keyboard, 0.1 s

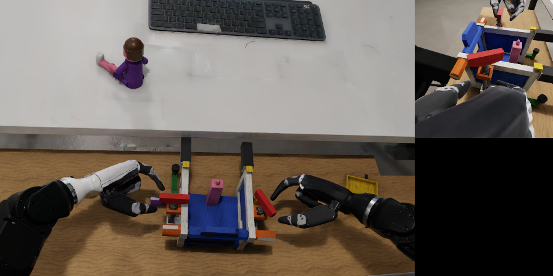R 236 730 377, -85 48 -21, -24 1 97, 36, tips -22 87 168, -23 142 175, -27 102 120, -46 104 116, -64 103 111. L 17 727 378, 85 49 -20, 23 0 97, 35, tips -6 88 165, -5 143 176, 7 99 121, 26 105 118, 44 109 116. Camera 713, 12 81 58, 99 -14 0

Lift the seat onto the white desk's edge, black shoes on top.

R> a4 f1 s1 x1 L> d3 f2 s1 x1
